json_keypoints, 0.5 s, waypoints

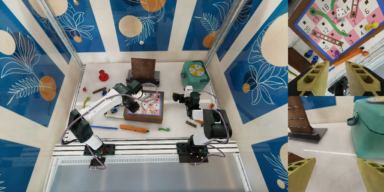R 380 -273 90, 88 20 -42, 16 -98 -13, 93. L 232 79 171, 12 -12 -99, -72 -70 0, 36. Camera -146 7 973, 50 0 -87, -2 -100 -1
{"right": {"points": [274.3, -296.7, 140.8, 371.7, -217.5, 97.9, 389.3, -328.1, 82.7]}, "left": {"points": [218.3, 93.1, 289.8, 212.4, 59.7, 171.4, 252.3, 98.3, 171.5]}}

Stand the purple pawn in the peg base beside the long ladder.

{"right": {"points": [274.3, -296.7, 140.8, 371.7, -217.5, 98.0, 389.4, -328.1, 82.8]}, "left": {"points": [224.5, 87.7, 262.9, 224.0, 53.1, 145.3, 259.6, 87.7, 145.5]}}
